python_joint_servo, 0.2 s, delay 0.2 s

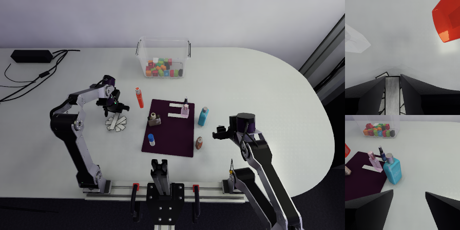R joints 9 36 28 -36 0 0, 225 -256 169, 70 11 -71, 16 -99 0, 50. L joints -3 113 69 -36 0 8, 381 270 36, 18 -2 -98, -19 -98 -2, 22. Camera -135 -35 884, 50 1 -86, 0 -100 -1
right.servo_j([0.157, 0.633, 0.487, -0.627, -0.004, -0.006])
right.gripper.move(0.050)
left.servo_j([-0.048, 1.971, 1.208, -0.629, 0.002, 0.138])
left.gripper.move(0.022)

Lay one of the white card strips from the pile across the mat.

left.servo_j([-0.050, 1.965, 1.213, -0.635, 0.001, 0.136])
left.gripper.move(0.000)
